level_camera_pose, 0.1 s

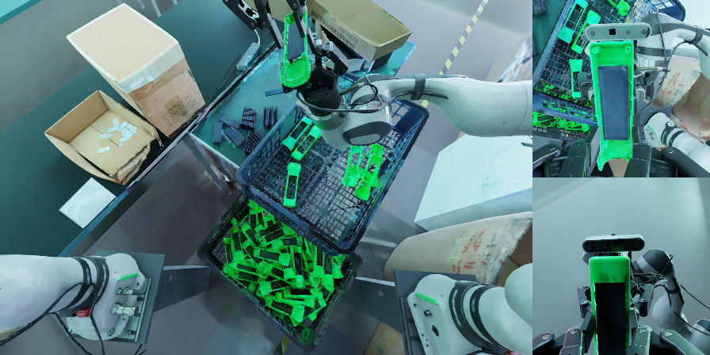R 45 261 363, -47 -88 4, -88 47 5, 40. L 28 229 339, 45 86 -25, 87 -48 -8, 37. Camera 731, -4 93 37, 100 4 0
R511565341453412504412547505040 L507557335545586475587452492037

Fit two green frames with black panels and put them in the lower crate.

R511565341453412503412547505000 L506556336545587479588452492000
